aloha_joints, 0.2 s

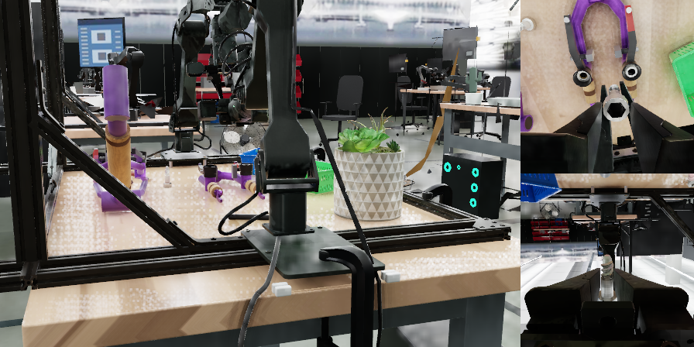R joints -9 105 53 40 -13 -1, 40 55 175, -8 97 -23, -100 -8 2, 12. L joints 7 108 107 -79 1 -164, 40 64 214, 0 -18 -98, 99 -15 2, 20. Camera -283 -1223 269, 30 94 -17, 95 -30 0
[0.128, 1.882, 1.871, -1.371, 0.016, -2.862, 0.25, -0.154, 1.831, 0.930, 0.701, -0.228, -0.013, 0.15]

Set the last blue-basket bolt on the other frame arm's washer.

[0.128, 1.882, 1.871, -1.370, 0.016, -2.862, 0.00, -0.154, 1.830, 0.929, 0.702, -0.228, -0.013, 0.40]
